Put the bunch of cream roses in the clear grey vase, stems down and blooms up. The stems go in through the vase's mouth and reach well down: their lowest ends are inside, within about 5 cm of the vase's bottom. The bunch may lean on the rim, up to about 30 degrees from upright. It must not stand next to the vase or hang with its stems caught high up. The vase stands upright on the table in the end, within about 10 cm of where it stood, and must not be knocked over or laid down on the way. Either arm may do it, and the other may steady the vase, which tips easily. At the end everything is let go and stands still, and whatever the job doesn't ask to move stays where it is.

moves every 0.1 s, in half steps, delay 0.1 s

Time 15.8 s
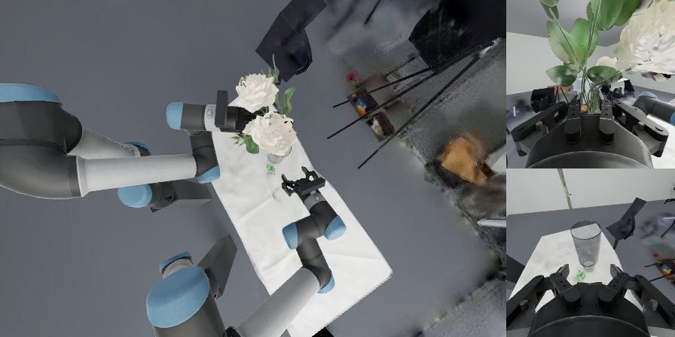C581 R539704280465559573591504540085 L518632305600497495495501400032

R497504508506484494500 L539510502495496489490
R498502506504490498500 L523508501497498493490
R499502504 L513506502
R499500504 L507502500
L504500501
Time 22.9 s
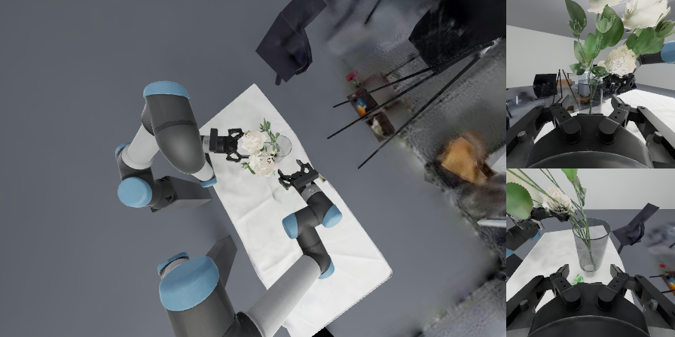C581 R535710287461557572588501547085 L496699306600500496496501400085

hold
hold
hold
hold
hold
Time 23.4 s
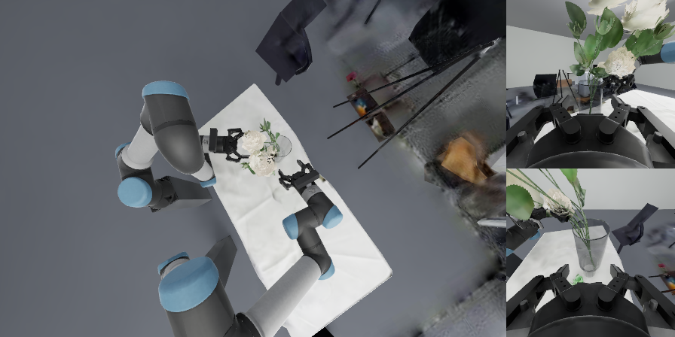C581 R536709287461557572588501547085 L496699306600500496496501400085

hold
hold
hold
hold
hold
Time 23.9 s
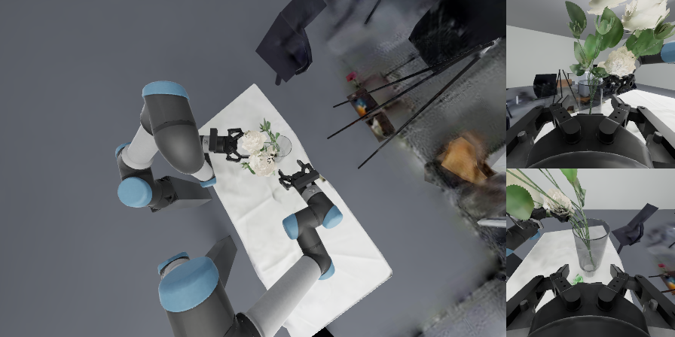C581 R536709287461557572588501547085 L496699306600500496496501400085

hold
hold
hold
hold
hold
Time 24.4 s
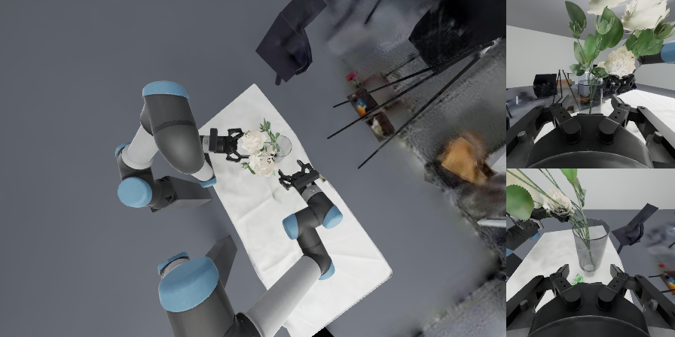C581 R536709287461557572588501547085 L496699306600500496496501400085

done
